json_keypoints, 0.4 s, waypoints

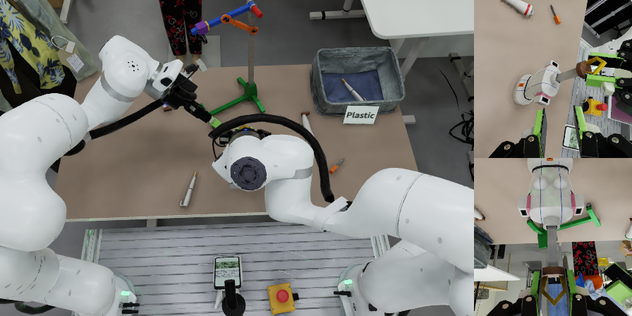R 382 -40 225, 69 -2 -73, 2 100 0, 30. L 420 44 218, -29 -74 -60, -69 -27 67, 35. Camera -140 -8 1093, 45 -1 -89, -4 -100 -1
{"right": {"points": [299.1, -37.8, 311.8, 381.1, -65.0, 224.8, 382.2, -15.0, 224.6]}, "left": {"points": [455.4, 133.7, 289.9, 401.4, 37.1, 236.0, 439.3, 51.8, 199.5]}}

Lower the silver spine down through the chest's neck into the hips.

{"right": {"points": [298.8, -38.0, 299.5, 381.4, -50.0, 212.7, 381.9, -30.0, 212.6]}, "left": {"points": [455.3, 133.6, 289.9, 401.6, 36.7, 236.4, 439.2, 51.3, 199.9]}}
